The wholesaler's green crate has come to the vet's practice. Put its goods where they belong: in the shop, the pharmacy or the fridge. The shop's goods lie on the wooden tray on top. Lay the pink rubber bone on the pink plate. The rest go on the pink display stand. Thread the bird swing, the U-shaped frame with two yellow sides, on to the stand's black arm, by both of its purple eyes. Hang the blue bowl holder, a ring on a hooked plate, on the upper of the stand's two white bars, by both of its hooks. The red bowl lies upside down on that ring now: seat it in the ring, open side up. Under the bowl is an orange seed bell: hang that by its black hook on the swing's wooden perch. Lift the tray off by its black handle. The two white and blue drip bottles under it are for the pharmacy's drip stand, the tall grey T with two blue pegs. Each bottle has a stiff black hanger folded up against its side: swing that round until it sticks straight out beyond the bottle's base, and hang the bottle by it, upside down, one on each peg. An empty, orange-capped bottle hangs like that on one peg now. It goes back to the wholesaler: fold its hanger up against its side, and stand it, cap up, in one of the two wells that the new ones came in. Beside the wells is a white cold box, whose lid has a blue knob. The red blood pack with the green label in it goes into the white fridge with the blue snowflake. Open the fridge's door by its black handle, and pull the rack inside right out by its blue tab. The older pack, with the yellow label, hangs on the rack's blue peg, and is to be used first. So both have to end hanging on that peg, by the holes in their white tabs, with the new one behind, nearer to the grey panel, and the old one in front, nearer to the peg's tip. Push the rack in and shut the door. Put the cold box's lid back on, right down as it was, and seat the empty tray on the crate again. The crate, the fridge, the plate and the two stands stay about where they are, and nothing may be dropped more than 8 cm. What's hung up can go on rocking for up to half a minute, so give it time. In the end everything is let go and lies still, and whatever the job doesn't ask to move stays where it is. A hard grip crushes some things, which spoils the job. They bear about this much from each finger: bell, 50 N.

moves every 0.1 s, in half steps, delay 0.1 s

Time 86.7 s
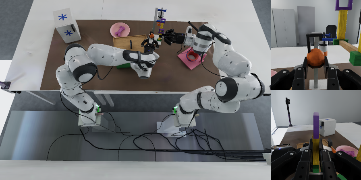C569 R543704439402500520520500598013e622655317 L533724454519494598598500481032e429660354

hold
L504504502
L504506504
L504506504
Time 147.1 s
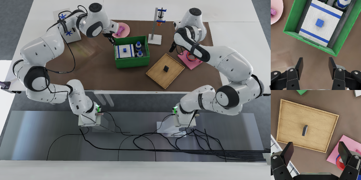C569 R571728430487599506545500589086e621655313 L458725439511598515550508414053e374657336

R472400513499470524500 L541510515504536502500
R471402517499468522500 L541510515502538502500
R469404519499468522500 L539510517502536502500
R469404521499468522500 L539510517504536502500
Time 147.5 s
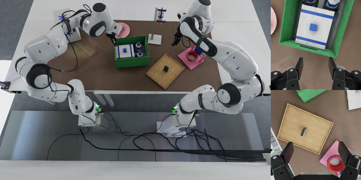C569 R570712434478597506531501595086e623655316 L464726439511599513530509405053e377657340

R467402521499468522500 L539510517504536502500
R469402521499468522500 L541510515504536502500
R469398521499468522500 L541510517504536502500
R469396521499466522500 L541512517504536502500
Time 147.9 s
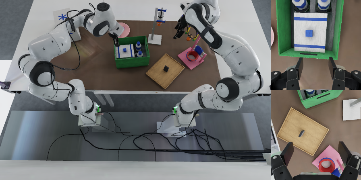C569 R569701439472596505520501598086e622654322 L468728439511599511514509401053e380656342

R471396521499466522500 L539512517504536502500
R471396523501466522500 L539512517502536502500
R471394525501466522500 L541512519502536502500
R469396523501468522500 L539510519504536502500
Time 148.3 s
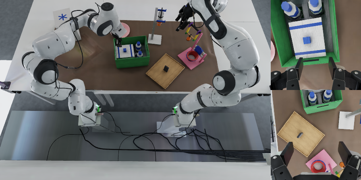C569 R569686445463593502505500600086e618653330 L474729439512599508493509401053e385655345

R470422513501474518500 L543512518504540504500
R474448503498482512500 L547514516504546504500
R476468493498488510500 L551516516502550506500
R475476485498490510500 L553518518502552506500
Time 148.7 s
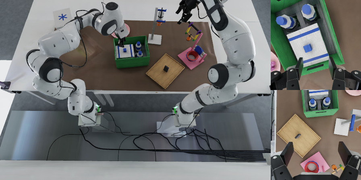C569 R568679449461592500498499600086e615653337 L480731439511599506470509405053e391654348

R477478481498490512500 L553518518504552508500
R479478479498490512500 L551520518504552508500
R485482483498494510500 L549518518502552508500
R492488486498496506500 L547518518502552510500
